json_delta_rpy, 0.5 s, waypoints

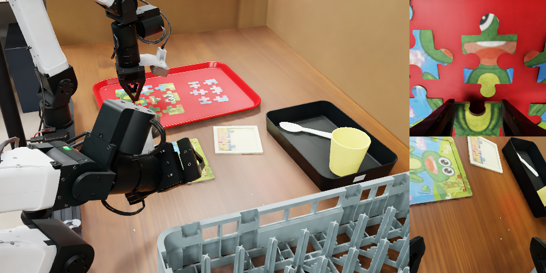R 210 -94 109, 64 53 -56, 77 -35 54, 93. L 192 347 32, 4 4 -100, -1 -100 -4, 40. Camera 101 -631 570, 23 78 -58, 96 -28 0

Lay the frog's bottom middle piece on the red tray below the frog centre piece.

{"right": {"position": {"x": 1.0, "y": -0.9, "z": 0.3}, "rotation": {"roll": -0.1, "pitch": -0.2, "yaw": -0.4}, "grip": 1.00}, "left": {"position": {"x": -10.2, "y": -7.4, "z": -12.0}, "rotation": {"roll": -2.1, "pitch": 1.9, "yaw": 0.0}, "grip": 0.37}}
